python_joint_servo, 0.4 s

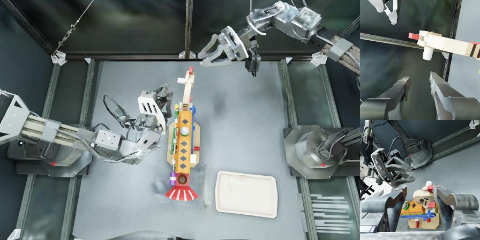R joints -50 5 3 66 70 128, 209 -31 316, -34 83 -44, 84 6 -54, 43. L joints -11 2 22 76 79 144, 134 70 265, 92 -25 -29, -33 -15 -93, 25. Camera -146 29 828, 32 1 -95, 1 -100 0
right.servo_j([-0.869, 0.082, 0.050, 1.151, 1.215, 2.242])
right.gripper.move(0.043)
left.servo_j([-0.199, 0.038, 0.387, 1.328, 1.387, 2.510])
left.gripper.move(0.025)

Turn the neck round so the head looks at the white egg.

right.servo_j([-0.793, 0.125, -0.131, 0.960, 1.338, 2.163])
left.servo_j([-0.205, -0.024, 0.333, 1.197, 1.441, 2.307])
left.gripper.move(0.026)
